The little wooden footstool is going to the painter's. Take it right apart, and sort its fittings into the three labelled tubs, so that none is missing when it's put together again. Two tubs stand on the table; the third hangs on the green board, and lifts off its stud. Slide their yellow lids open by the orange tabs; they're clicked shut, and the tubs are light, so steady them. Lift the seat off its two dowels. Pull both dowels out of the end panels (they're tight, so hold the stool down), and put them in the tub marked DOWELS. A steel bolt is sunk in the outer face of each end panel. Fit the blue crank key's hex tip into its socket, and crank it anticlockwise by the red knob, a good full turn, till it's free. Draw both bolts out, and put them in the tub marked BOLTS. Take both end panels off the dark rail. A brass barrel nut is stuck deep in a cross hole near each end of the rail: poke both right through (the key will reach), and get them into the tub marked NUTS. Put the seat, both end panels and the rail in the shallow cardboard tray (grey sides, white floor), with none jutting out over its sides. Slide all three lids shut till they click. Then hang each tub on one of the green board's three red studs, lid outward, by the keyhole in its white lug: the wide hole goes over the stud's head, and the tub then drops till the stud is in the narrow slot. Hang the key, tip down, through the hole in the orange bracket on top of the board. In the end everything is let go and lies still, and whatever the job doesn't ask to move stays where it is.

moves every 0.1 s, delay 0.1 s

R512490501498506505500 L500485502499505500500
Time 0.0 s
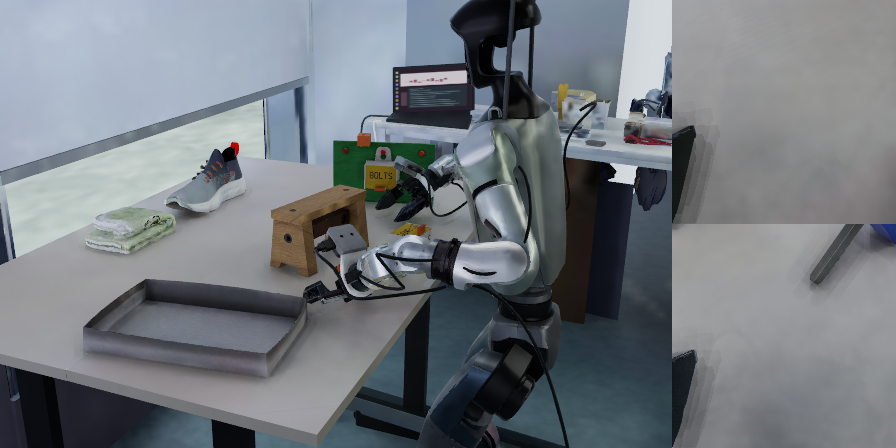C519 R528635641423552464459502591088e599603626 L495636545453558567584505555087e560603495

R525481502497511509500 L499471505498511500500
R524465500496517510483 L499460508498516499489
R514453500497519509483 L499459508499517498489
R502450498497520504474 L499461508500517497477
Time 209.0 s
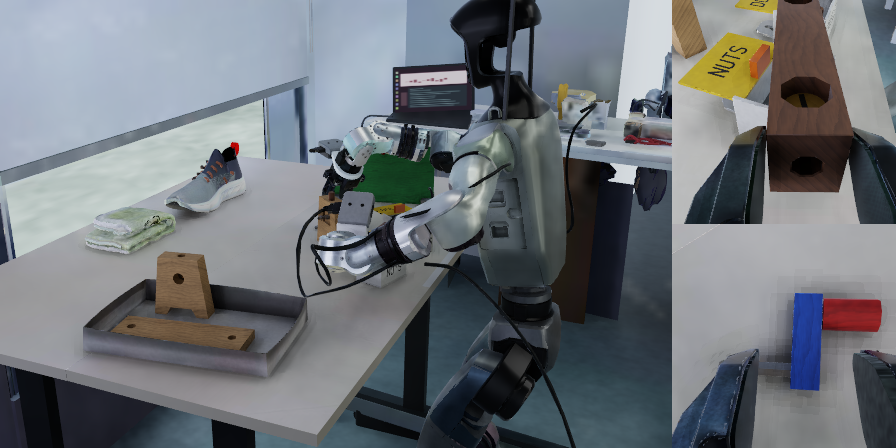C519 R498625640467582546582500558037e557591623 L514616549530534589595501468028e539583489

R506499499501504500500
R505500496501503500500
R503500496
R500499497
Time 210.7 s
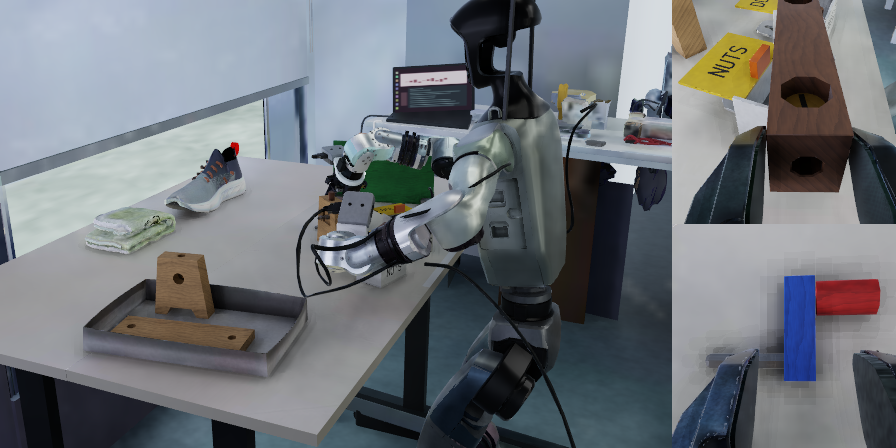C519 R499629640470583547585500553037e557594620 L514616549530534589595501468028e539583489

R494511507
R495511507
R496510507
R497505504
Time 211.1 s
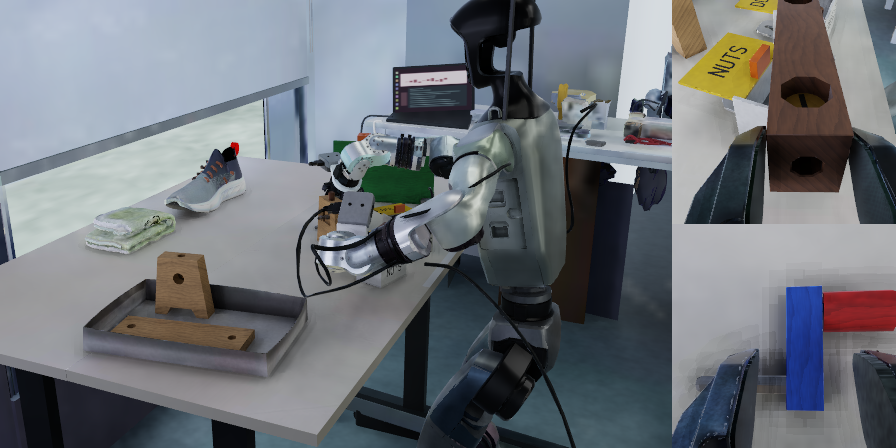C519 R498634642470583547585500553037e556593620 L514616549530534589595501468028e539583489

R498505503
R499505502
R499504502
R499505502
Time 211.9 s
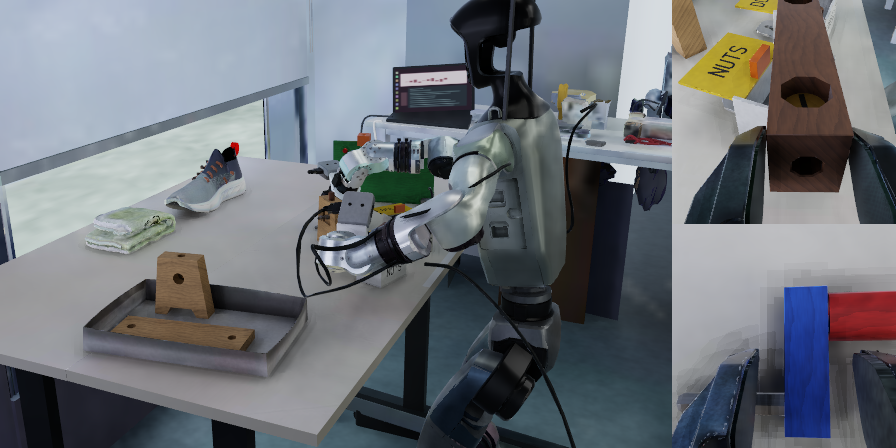C519 R497638643470583547585500553037e555593619 L514616549530534589595501468028e539583489

R498498501501500501463
R499499501501500501463
R499499501500500501478
R500500500500500500485
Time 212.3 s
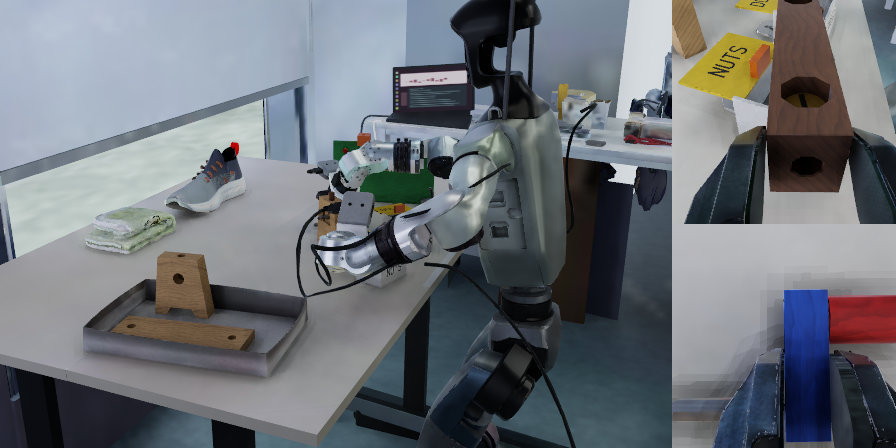C519 R497638643469582548585501553016e555593618 L514616549530534589595501468028e539583489

R501500501500500500485
R501500501500500500485
hold
hold
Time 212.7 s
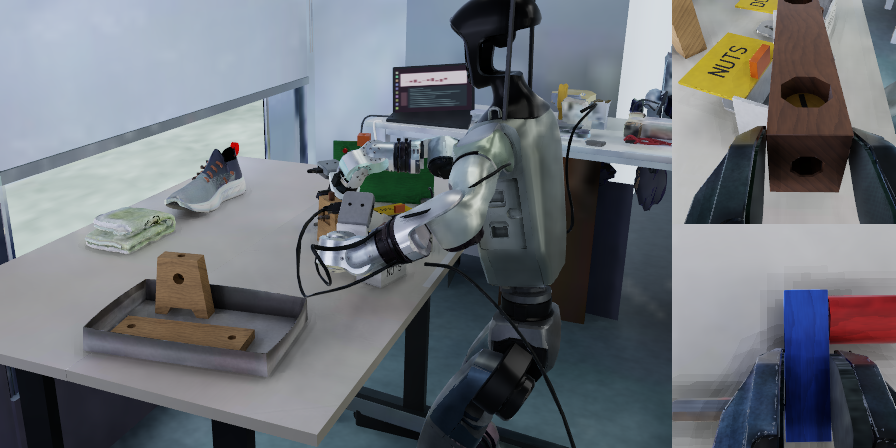C519 R497638643469582548585501553016e555593619 L514616549530534589595501468028e539583489

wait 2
R500492500
R500484500
R504475499504494503490
R506469497508488508490
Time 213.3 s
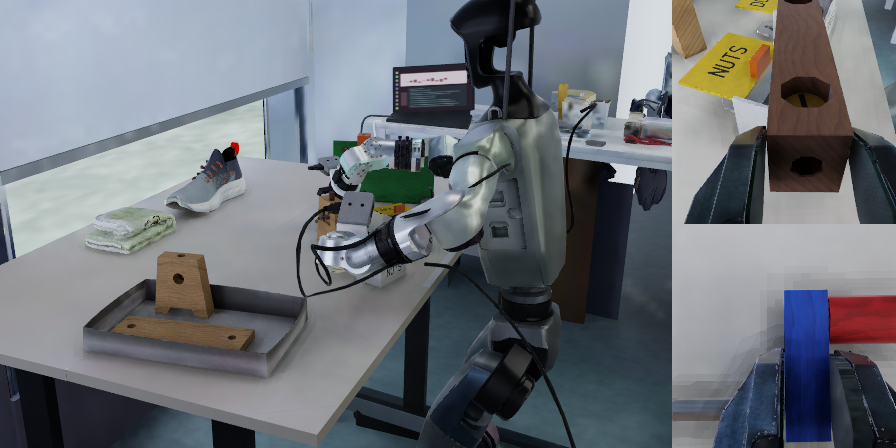C519 R498635644469582549584499554016e556593620 L514616549530534589595501468028e539583489

R507467494510483511490
R505466489511481511490
R505467488511481511490
R506469488511482511490
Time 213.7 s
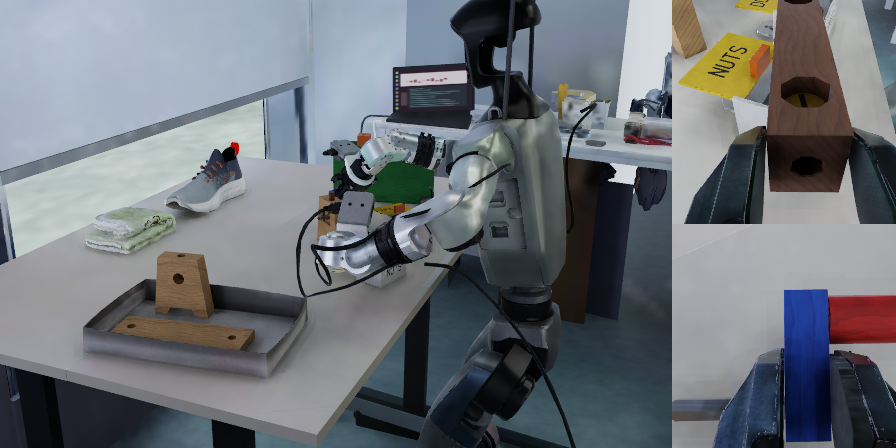C519 R501626644455573552575499566016e565597626 L514616549530534589595501468028e539583489

R506472488511482511490
R506473487511482512490
R506474487512483512490
R506475486513483512490
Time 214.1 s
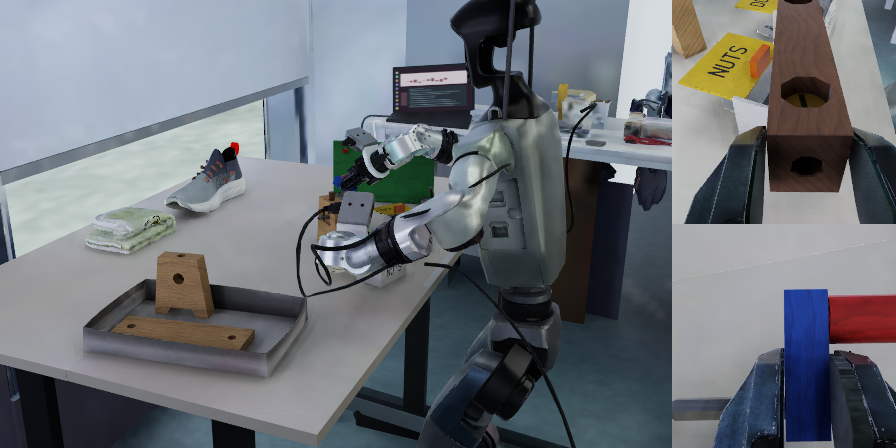C519 R505617640434558547556497583016e576597631 L514616549530534589595501468028e539583489

R505476486513484512490
R505477486513484512490
R505478484513484512490
R505478483513484512490
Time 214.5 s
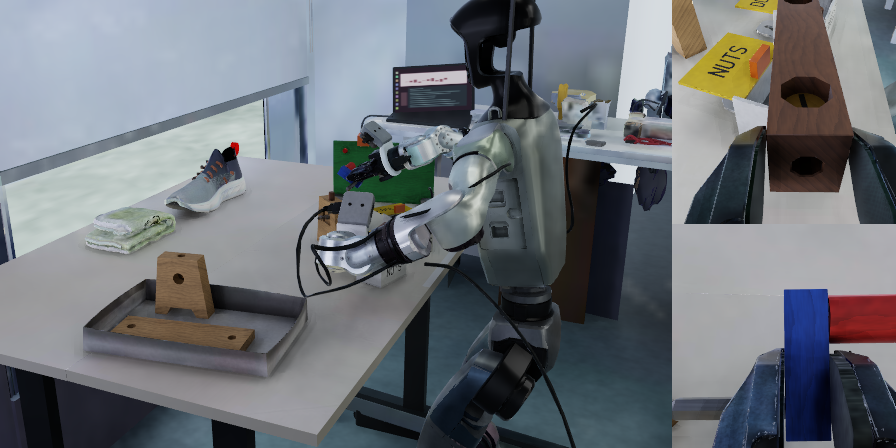C519 R508611634418543539538489592016e585595633 L514616549530534589595501468028e539583489

R504479482514484512490
R504480482514484512490
R505481480514484512490
R505482479514484512490
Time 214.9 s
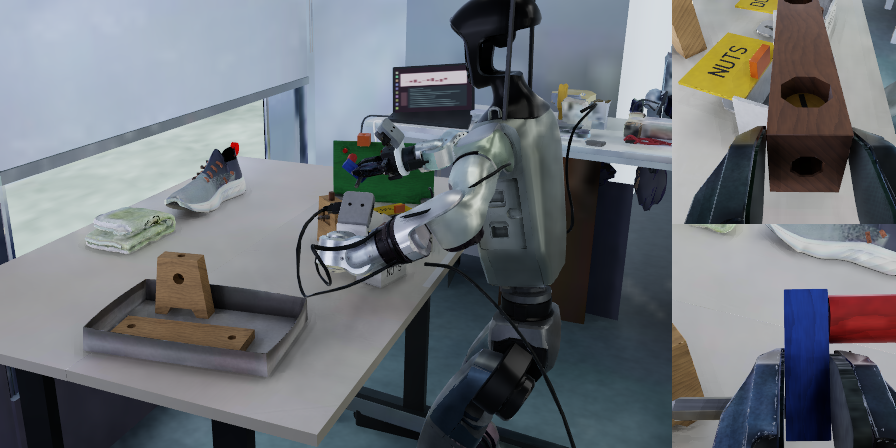C519 R510606627407527526520478595016e592593634 L514616549530534589595501468028e539583489

R505483478515485512490
R505485477515485511490
R505486476515484511490
R506487475515484511490
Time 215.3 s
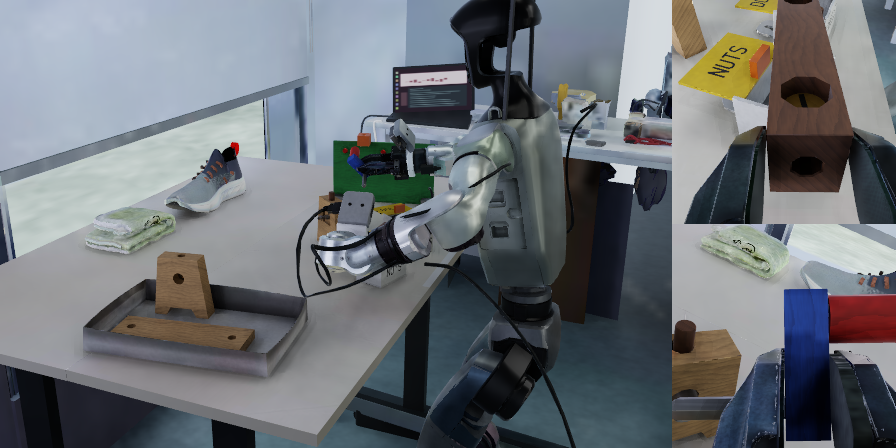C519 R511601619401513510505463593016e597592634 L514616549530534589595501468028e539583489

R506489474515484511490
R506490474515485510490
R506492474515485510490
R507494474515485510490
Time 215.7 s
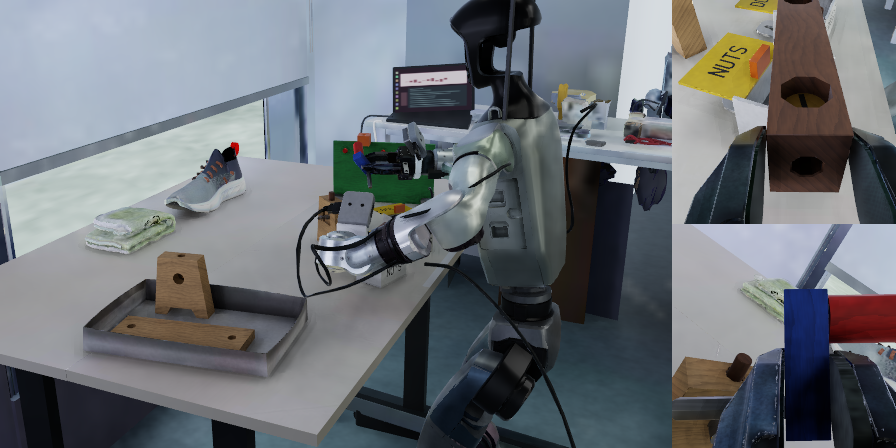C519 R513597610400501491492447585016e599590635 L514616549530534589595501468028e539583489

R507495474516485510490
R506495474516485509490
R506496474516485509490
R507497474515485509490
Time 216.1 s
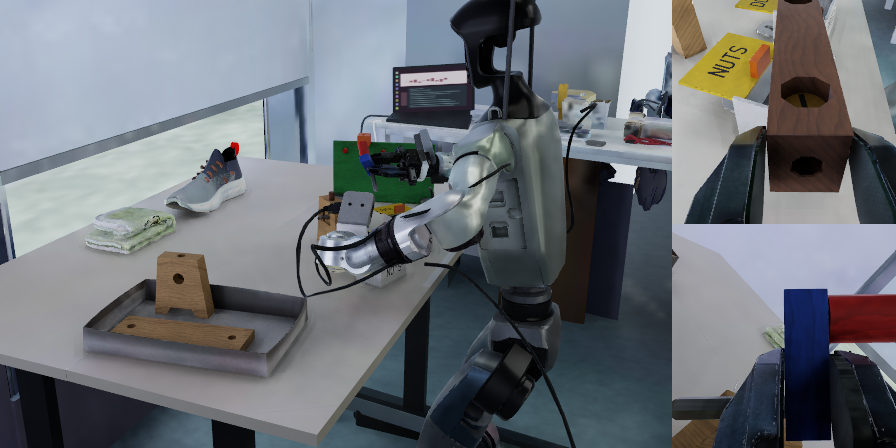C519 R515595600404493471484432571016e598590635 L514616549530534589595501468028e539583489

R507498474515485509490
R507499474515484509490
R507500475515484509490
R507502476515485509490
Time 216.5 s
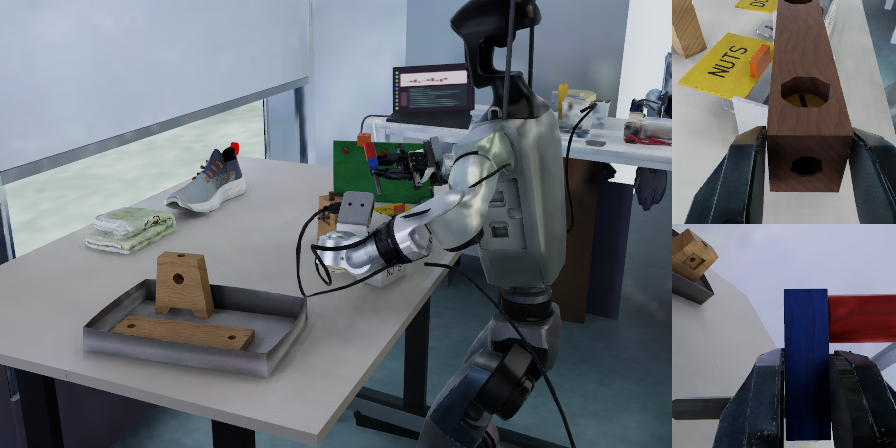C519 R517594591413490452480418553016e595590635 L514616549530534589595501468028e539583489

R507503477514485509490e492506498
R507503477514485508490
R507504479515485508490
R506503481515485509490
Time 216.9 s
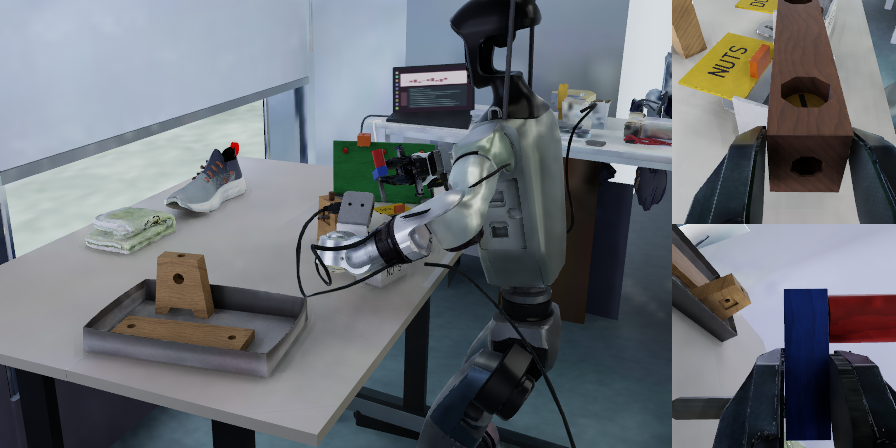C519 R519594582426491434480408534016e592591635 L514616549530534589595501468028e539583489

R507507481514485508490
R507508483513485508490
R504506490509490505490
R503506492508491504490
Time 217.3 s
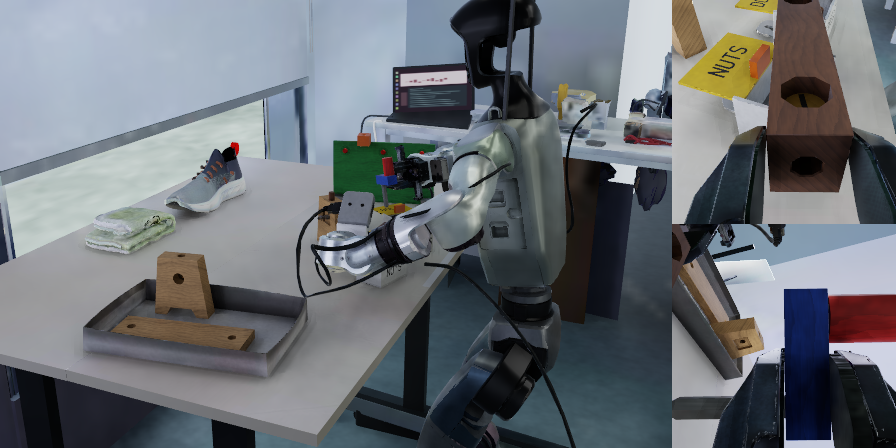C519 R522596575440497420487402513016e586591636 L514616549530534589595501468028e539583489

R503506492507492504490
R503505491507491504490
R502504496505495503490
R501504497504495502490
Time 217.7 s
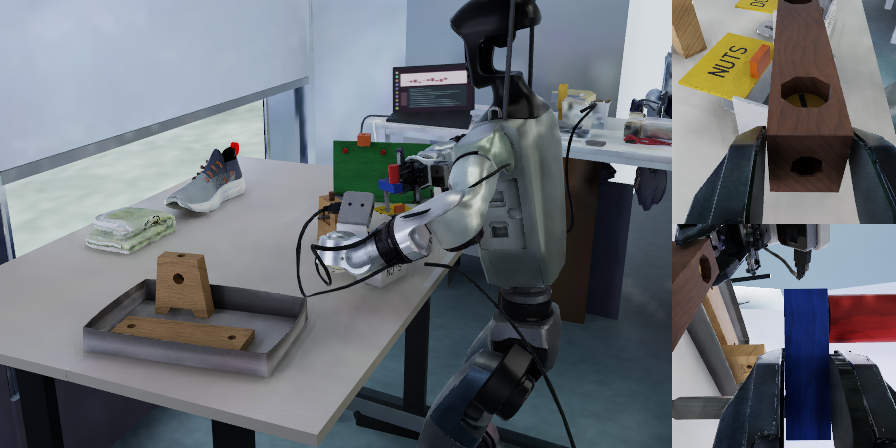C519 R523597572450502413491400502016e583590636 L514616549530534589595501468028e539583489

R501504497504495503490
R501504496505494503490
R502504495505494503490
R501503496504495503490
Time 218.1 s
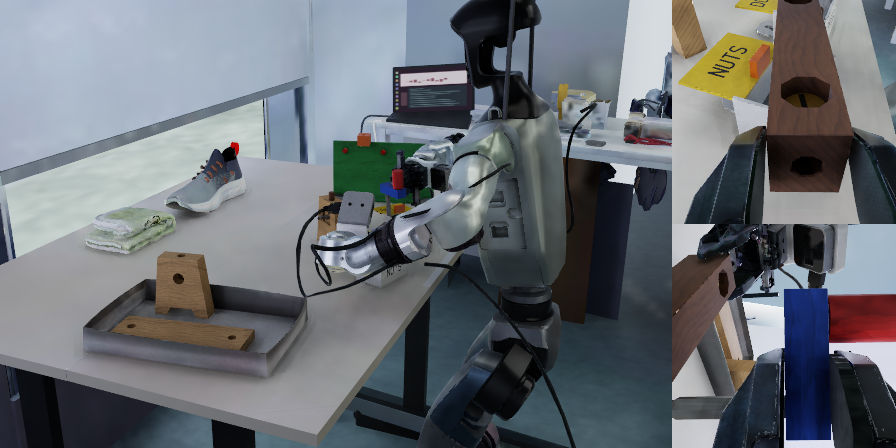C519 R524599570457507410495400495016e580590635 L514616549530534589595501468028e539583489

R499501499502498502490
R498500501
R497498502
R497498502
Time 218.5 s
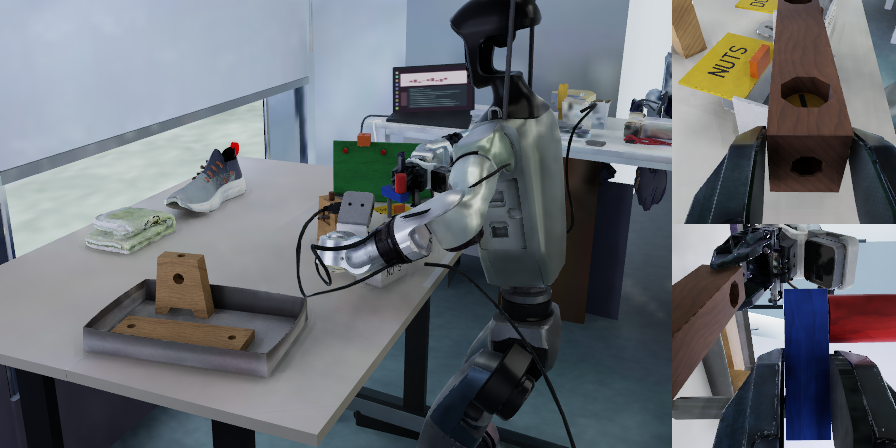C519 R525600569460509409497400491016e579590635 L514616549530534589595501468028e539583489

R497498502
R497498502
R498498501
hold
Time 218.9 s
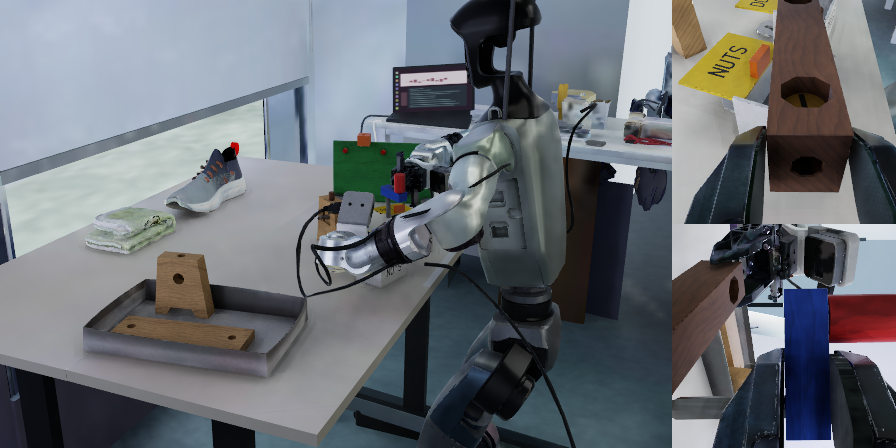C519 R524600569460509409497400491016e579590635 L514616549530534589595501468028e539583489

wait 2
L500503501
L500506503499501500490
R500505500 L500509503
R501510501499500499490 L500510503
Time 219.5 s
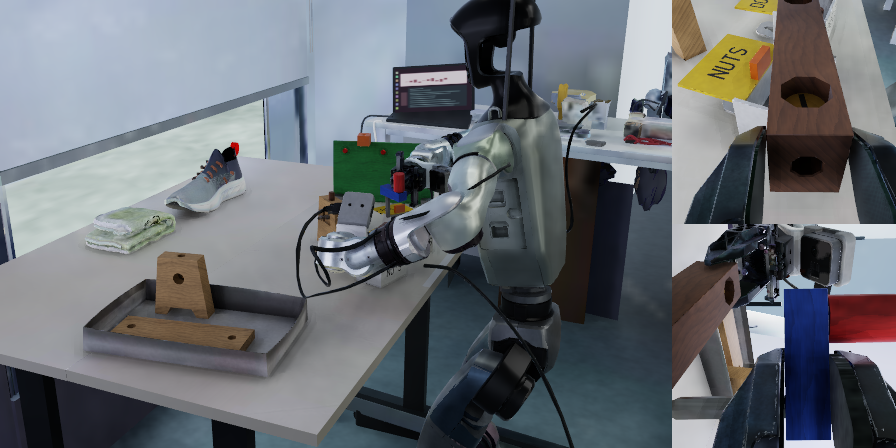C519 R524600569459508409497400493016e579590635 L514616549531534589594501467028e538584489

R502515502 L500507501
R503517502 L500504500
R502517500 L500502500
R501517499 L500502500
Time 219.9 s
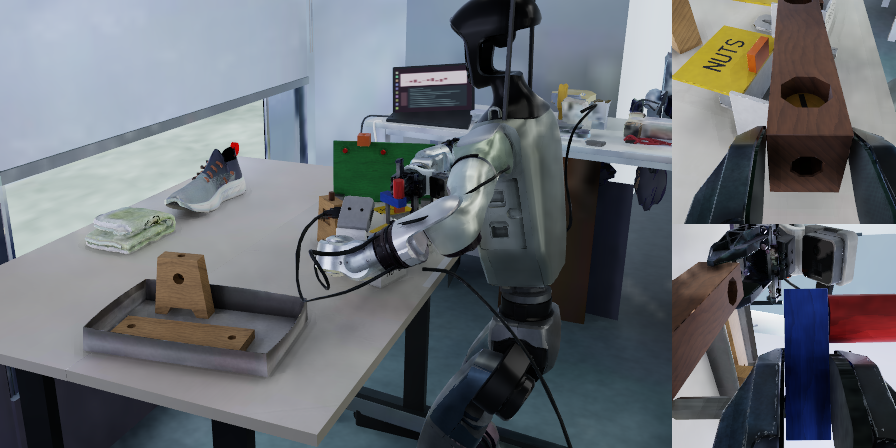C519 R524603570459507409496400495016e579592634 L514618550531535588594500466028e538585489

R501516498
R501515498
R502514498
R502514499
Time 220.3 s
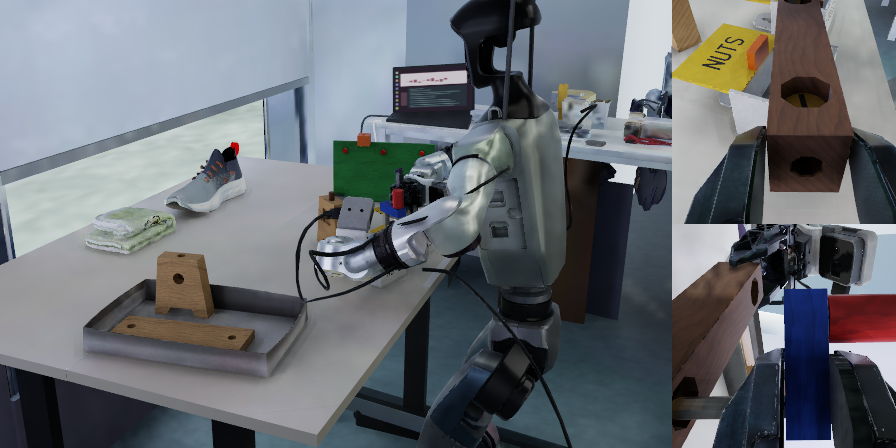C519 R524608569459506409496400495016e579594633 L514619550532535588594500466028e538585490

R502516499
R501517499
R501513499 Le497495500
R502507499 Le497495500
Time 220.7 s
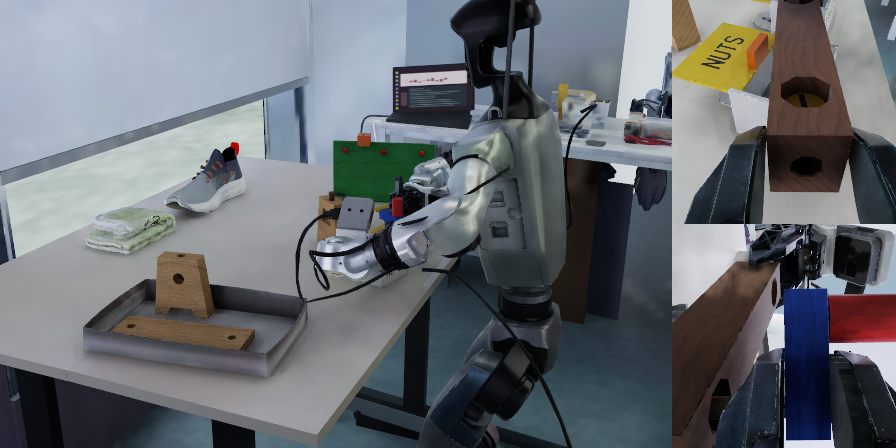C519 R524611569459507409496400494016e579596632 L514619550532535588594500466028e538585490

R503493500
R503483501
R503473501 L502497504501496500490
R502470501 L504494508502493500490
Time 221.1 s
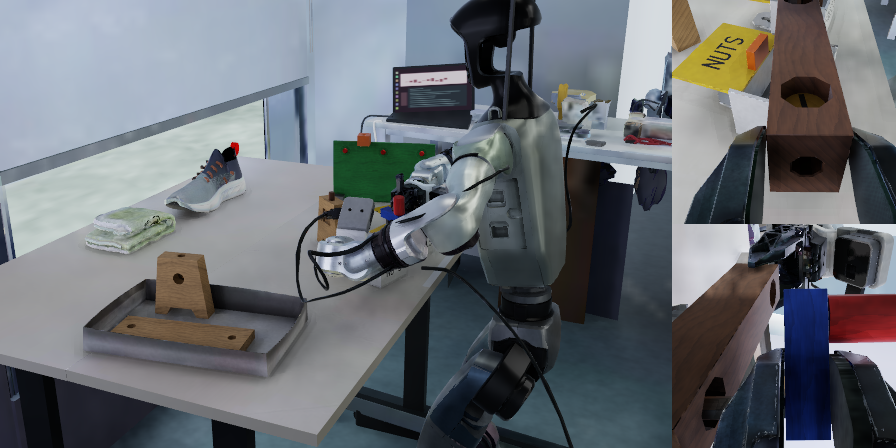C519 R525609569459508409496400493016e579594633 L515619550531535588594500467028e538584489

R501471497501498500490 L506491512502491500490
R501472492504497499490 L505488514503491501490
R501485484508496498490 L507491519505488501490
R501497479512495497490 L508495523506484502490
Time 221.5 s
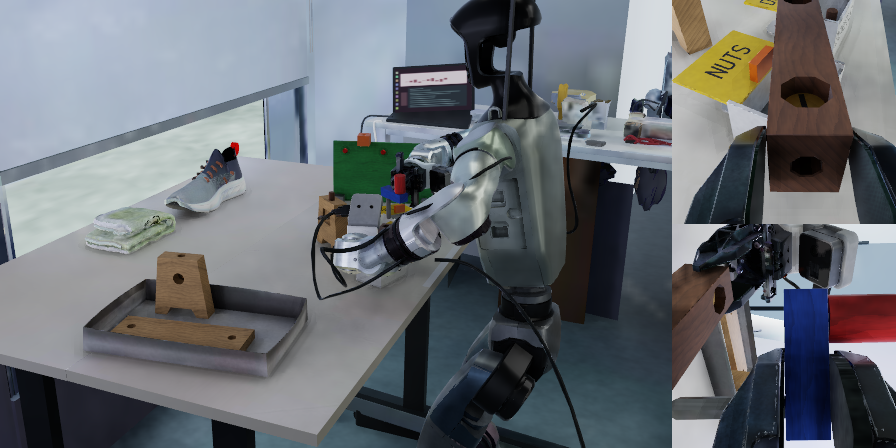C519 R524600569461510408496400491016e578590635 L516618552523534591597499476028e540580487

R501503484509496498490 L511498526506483502490
R501503493505498498490 L513500526506483502490
R501503499 L514500526505483501490
L515502523504484500490
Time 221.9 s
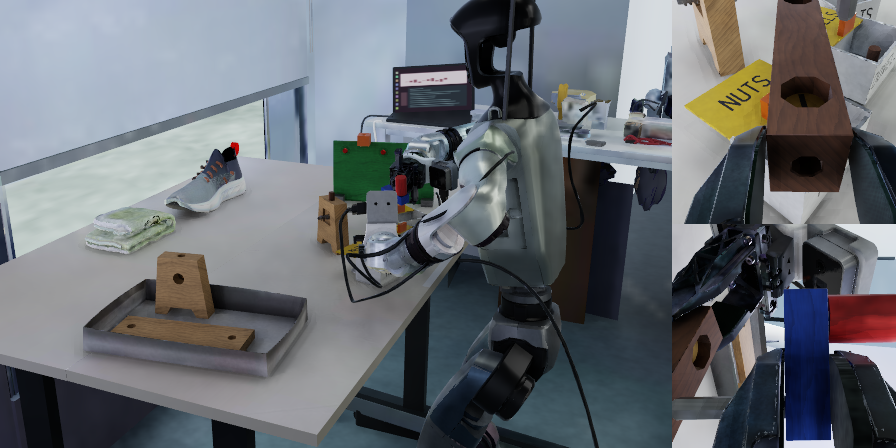C519 R525599564465520408494402481016e574588635 L518617561498528596600501502028e546581486

L513501516503490500490
L512501514503492501490
L512501513502492500490
L512500513503493500490
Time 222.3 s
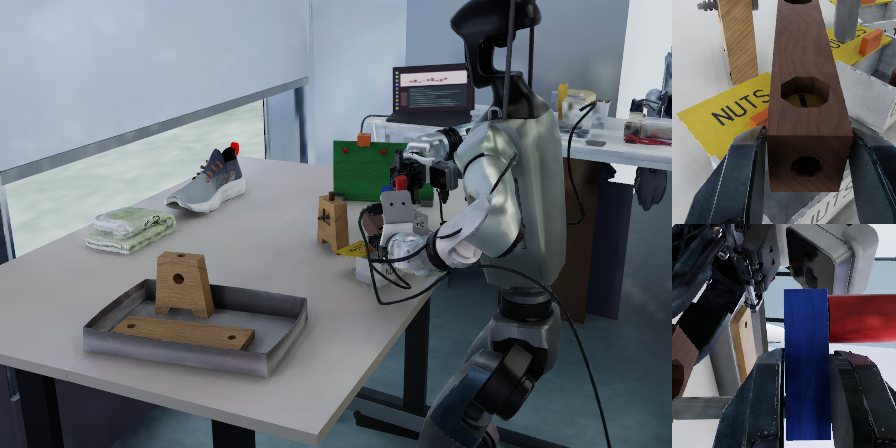C519 R525599563466520408494402481016e574588635 L520618566482525595598501518028e551585486

L512500511502495500490
L511500509502496500490
R500503501 L509501507
R500506500 L507503505
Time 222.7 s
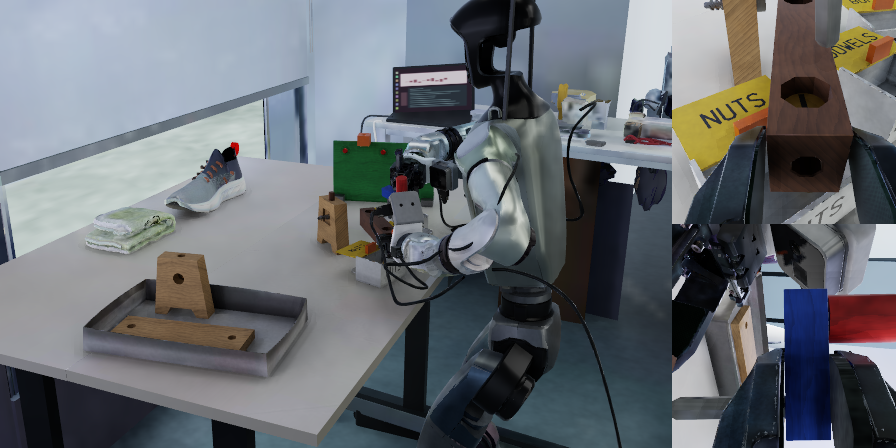C519 R525599563466520408494402480016e574588635 L522619568474524594596501526028e555589487

R500509501 L506505503
R500508501 L506503503
R500505501 L506499503
R500502500 L507497503
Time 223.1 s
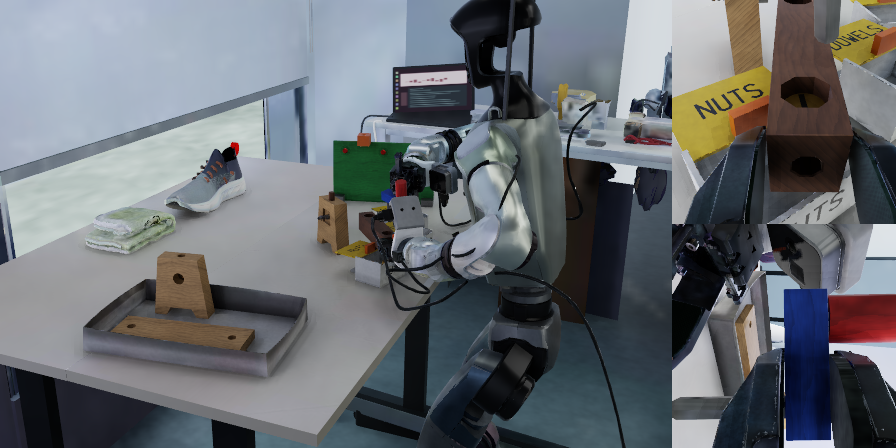C519 R525601564466521408494402480016e574589635 L522621569473524593596501528028e555591487

L506497503
L506497503
L506497503
L505497503
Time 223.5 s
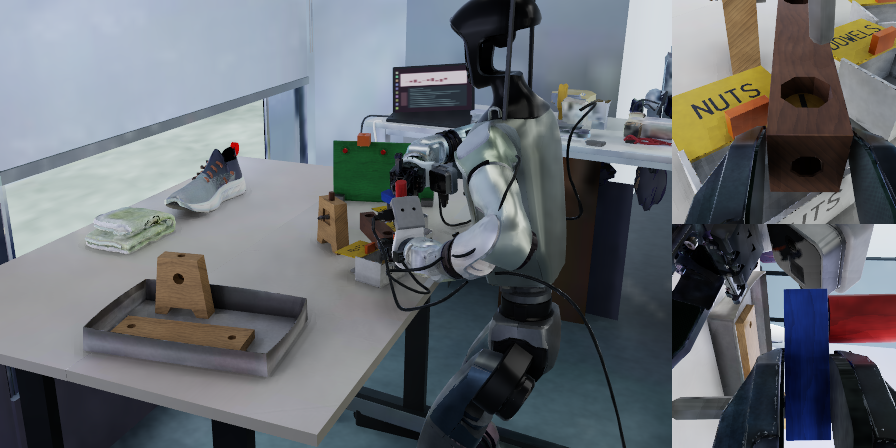C519 R525601564466521408494402480016e574589634 L522621569473524593596501527028e555591487

L504497502
L502498501
hold
hold
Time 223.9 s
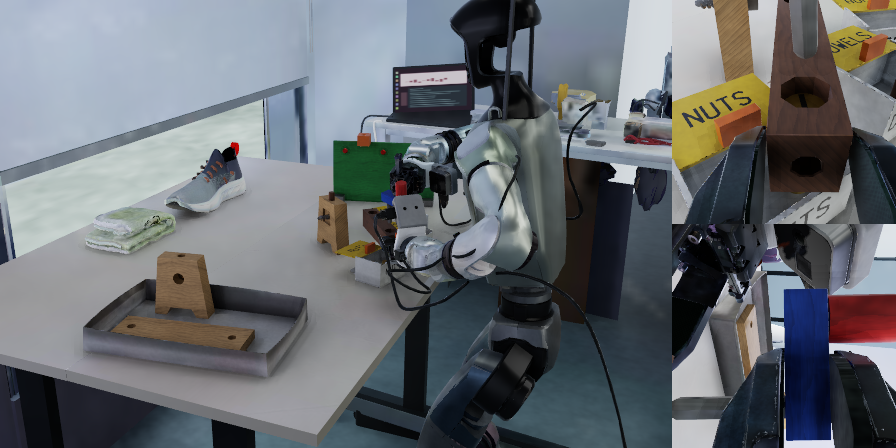C519 R525602564466521408494402480016e574589634 L523620569474522594597501526028e555591487

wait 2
R500502498 L498500498
R501504497 L497500496
R500507498 L497500496
R500508500 L497501497
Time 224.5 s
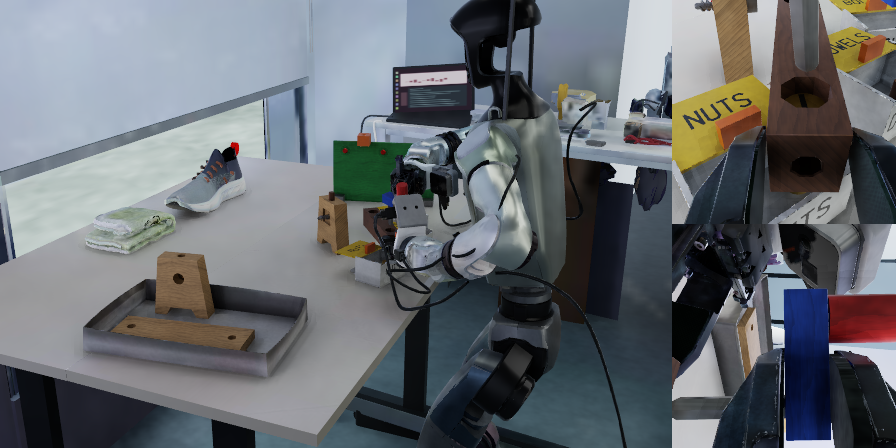C519 R525602563466520408494402480016e574590634 L523620569475522594597502525028e555591487

R500510500 L498501498
R500512500 L498501499
R500512500 L498501499
R500512501 L498501499
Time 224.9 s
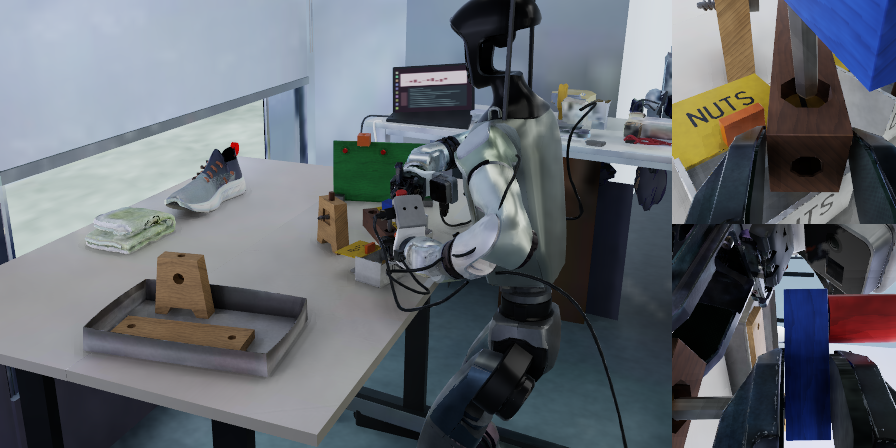C519 R525606563465520408494402480016e574592633 L523620569475522594597502526028e555591487

R500511501
R500512501
R500513501
R500513501
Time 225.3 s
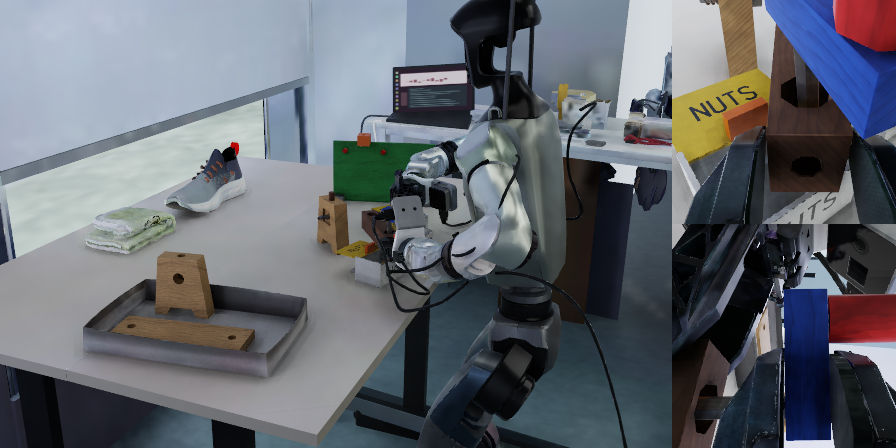C519 R525609563466520408495402481016e574593632 L523620568474523594597501526028e555590487

R500510500
R501504500
R501492499
R501485499
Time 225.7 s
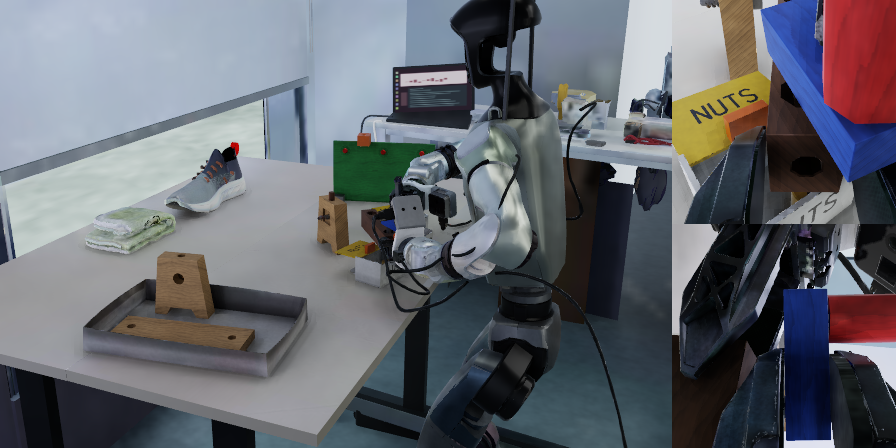C519 R525612563466521408494402480016e574594632 L523620568474522594597501526028e555590487

R501480499
R499484500
R500487500
R499488500
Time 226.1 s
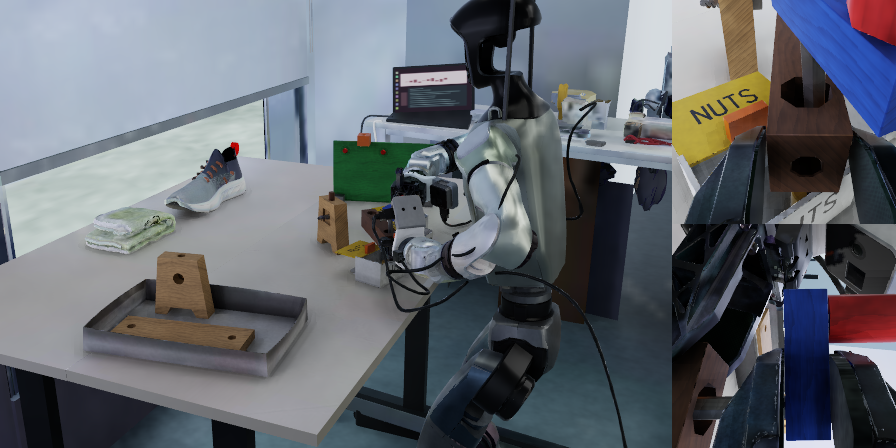C519 R525608563466521408494402480016e574592633 L523620569474522594597501526028e555590487

R499487500
R499488500
R500488500
R500488500
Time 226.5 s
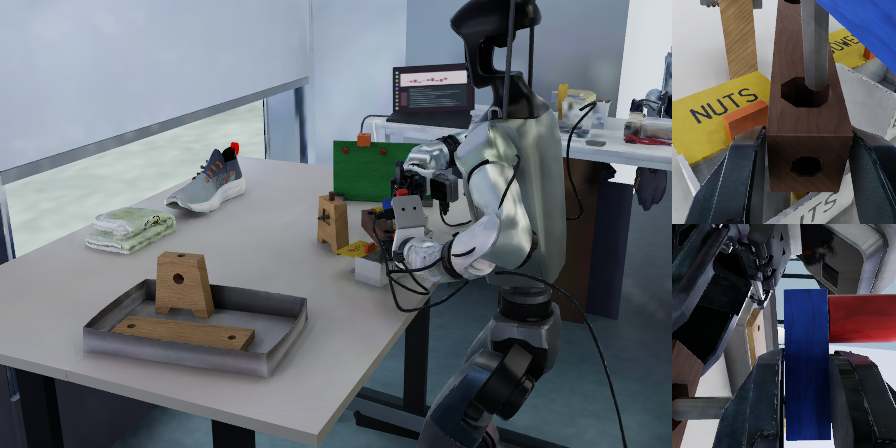C519 R525605563466521408494402480016e574591634 L523620568474522594597501526028e555590487

R499490500
R499493500
R499496500
R499496500
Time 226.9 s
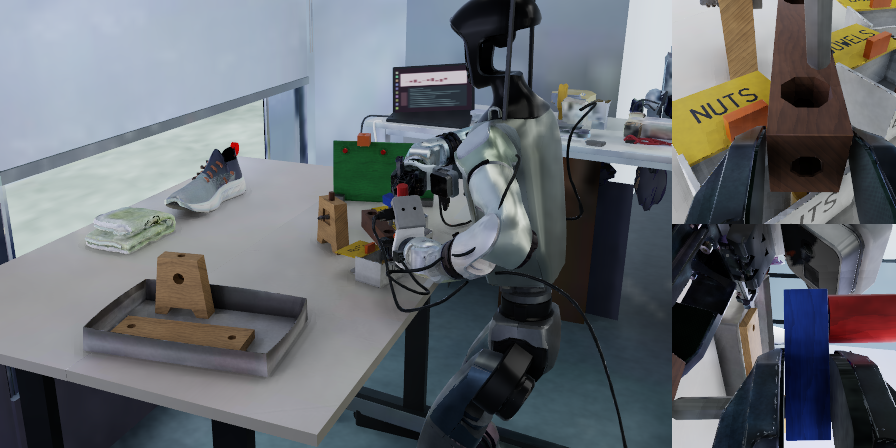C519 R525603563466521408494402480016e574590634 L523620568474522594597501526028e555590487

R499497500
R499497500
R500498501
hold
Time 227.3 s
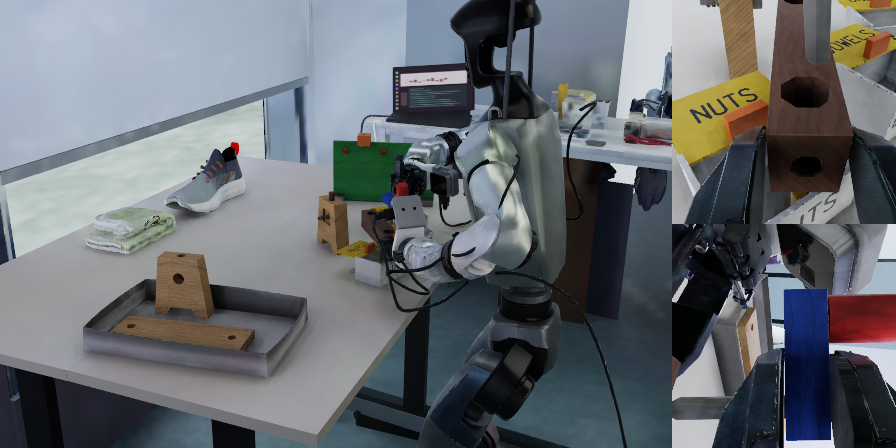C519 R525602563466521408494402480016e574590634 L523620568474522594597501526028e555590487

hold
hold
hold
R500492500
R500484500
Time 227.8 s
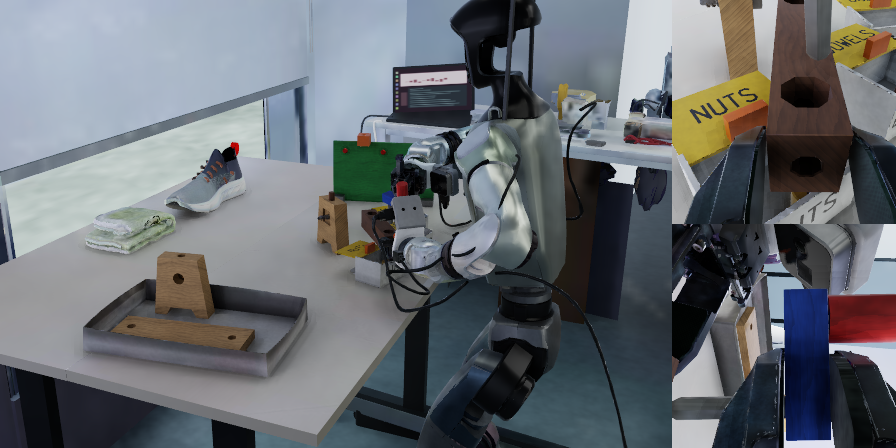C519 R525601563466521408494402480016e574589634 L523620568474522594597501526028e555590487

R494473505498505502490 L501496500
R489469509497510502490 L501493500
R487470511497512503490 L500491500
R491478507498508502490 L498493500
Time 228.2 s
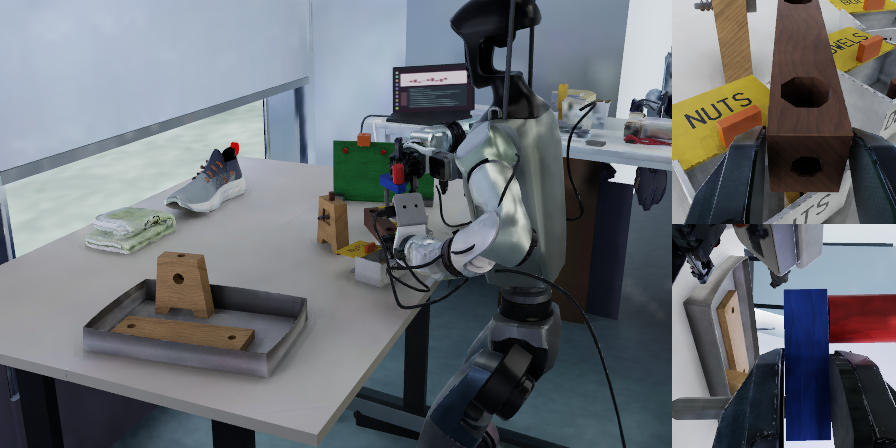C519 R523593565459519411495402482016e575586636 L524619569476522594597501525028e555589487

R487474514498512503490 L494485495502492504490
R482467521497517504490 L490477490503485507490
R486475517498514503490 L492479492502489507490
R493487507499507502490 L495486498502495506490
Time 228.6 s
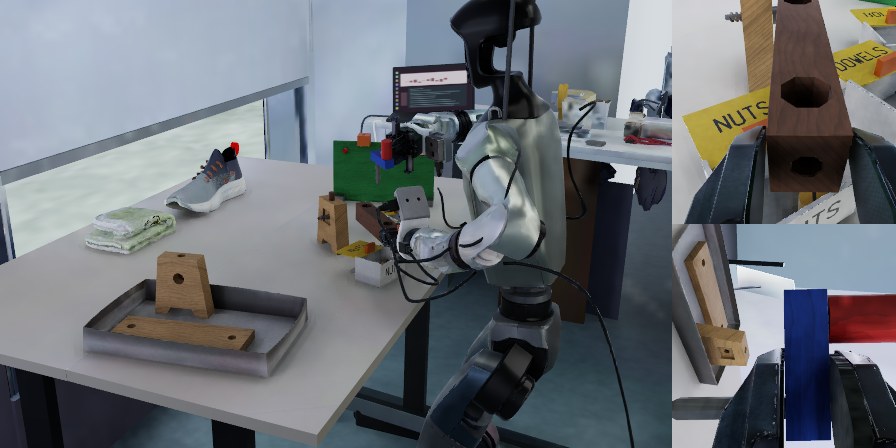C519 R518583570445515418496401485016e577582638 L522614566465521591594503535028e557586486

R497497502 L497494500501499504490
R498499502 L499498500
R498500502
R499501502
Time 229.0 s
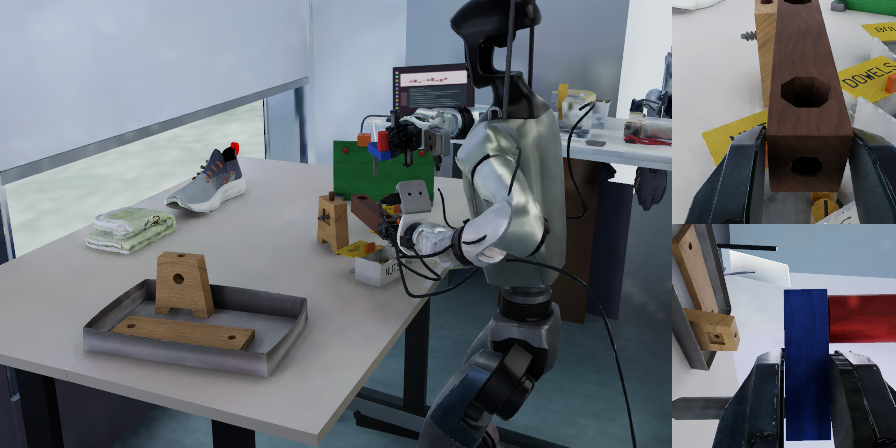C519 R518581571442514419497401486016e578582638 L521612566463519591593506537028e558585485

R499501501
hold
hold
hold
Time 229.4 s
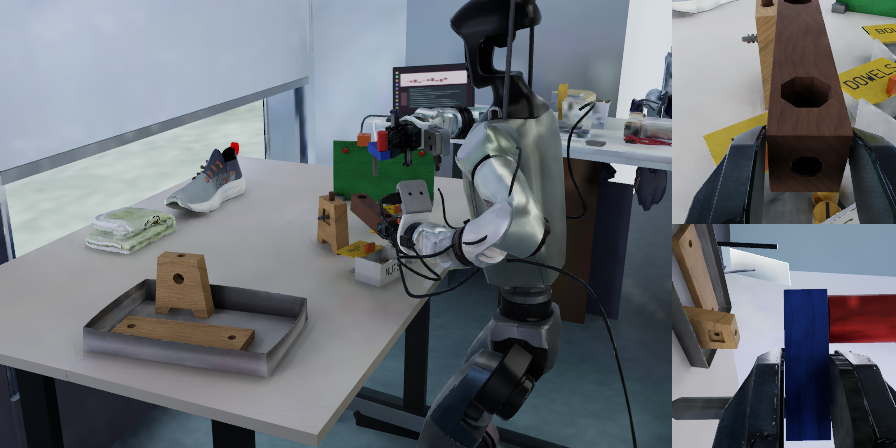C519 R517581571442514420497401485016e578581638 L521612566462518591593506537028e559586485

hold
R495501512499508501490 L487501496500493502490
R490500523498516503490 L475501492500485504490
R488499531498521504490 L467504488498480505490
R488497532498522505490 L466506487496479505490
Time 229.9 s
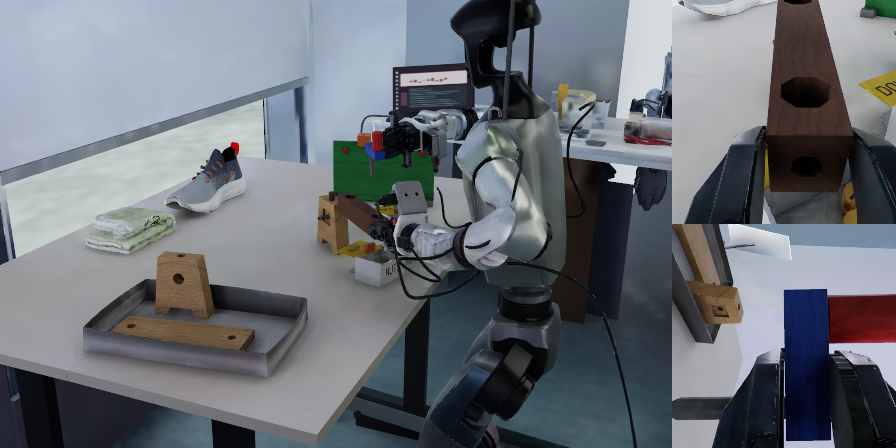C519 R515582577433513427495401488016e582582639 L515612564451516586587509548028e560588486

R489497534498522505490 L465507484495479504490
R489497535499522505490 L465506482495479504490
R490496536499522505490 L465504479494479503490
R490496538499522505490 L465502477494479503490
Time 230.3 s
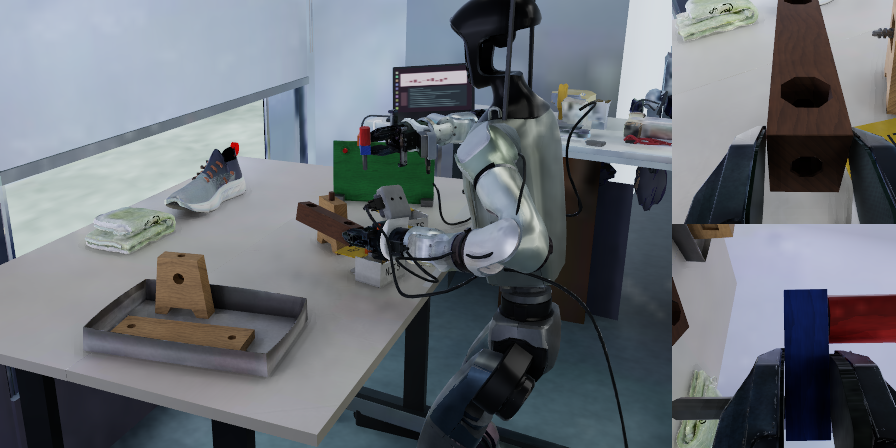C519 R512583588417509445495401491016e588582639 L504613559433516572574515566028e561592488

R491496539500522504490 L466498475495479502490
R492496540500522503490 L467495473496479502490
R495496527500515503490e505507498 L477495480497486501490
R496497527500514503490e505508498 L478493479497487501490
